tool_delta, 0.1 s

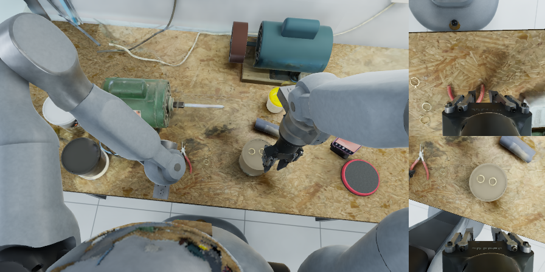R 182 726 170, -7 98 -21, 97 11 19, 35. L -112 928 223, -4 98 21, -99 -7 13, 26. Camera 941, 0 94 34, 100 0 0

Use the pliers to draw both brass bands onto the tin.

R500500500500500500501 L499500498500500500501
